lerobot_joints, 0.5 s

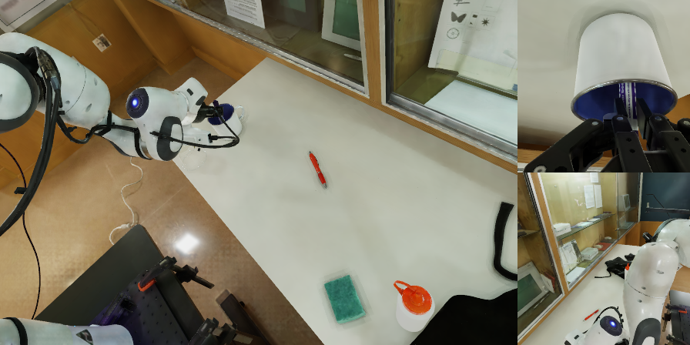R joints 32 51 2 -113 6 202 -5, 607 390 93, 53 32 -78, -51 86 1, 16. Camera 388 -391 714, 18 61 -78, 70 -63 -33
{"j1.pos": 32.4, "j2.pos": 50.8, "j3.pos": 1.6, "j4.pos": -112.6, "j5.pos": 5.9, "j6.pos": 202.1, "j7.pos": -5.3, "grip.pos": 18}

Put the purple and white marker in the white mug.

{"j1.pos": 32.7, "j2.pos": 51.1, "j3.pos": 1.5, "j4.pos": -112.8, "j5.pos": 8.3, "j6.pos": 204.1, "j7.pos": -6.8, "grip.pos": 37}
